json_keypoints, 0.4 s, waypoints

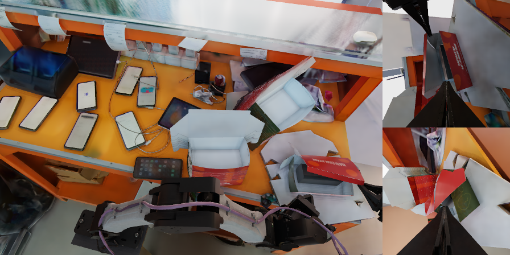R 276 -412 102, 68 64 -36, -27 -23 -93, 0. L 203 -253 97, 80 -51 -33, -26 20 -94, 0. Camera -97 37 812, 54 12 -83, 22 -97 0
{"right": {"points": [194.2, -488.1, 144.6, 279.1, -409.5, 111.2, 273.6, -414.0, 92.5]}, "left": {"points": [107.6, -191.4, 136.6, 200.4, -250.5, 87.7, 205.7, -254.5, 106.5]}}

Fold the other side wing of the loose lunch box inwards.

{"right": {"points": [197.4, -488.1, 150.9, 281.0, -408.5, 116.6, 275.6, -413.4, 98.0]}, "left": {"points": [107.6, -190.8, 135.8, 200.6, -249.8, 87.1, 205.9, -253.7, 106.0]}}
